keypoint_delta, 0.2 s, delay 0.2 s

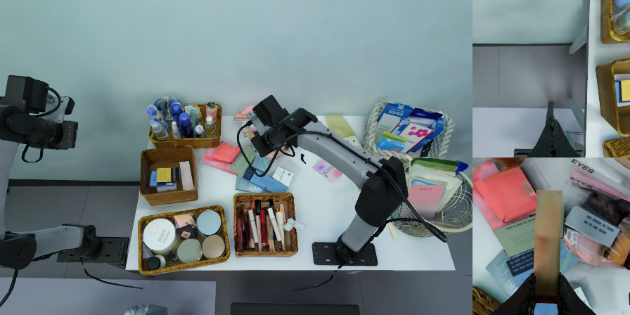R 92 801 460, -24 92 30, 81 2 58, 18. L -427 662 395, 0 92 39, 100 0 -1, 0. Camera 950, 1 89 46, 100 -2 0

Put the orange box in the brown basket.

R391486467472492447431493463 L500500500
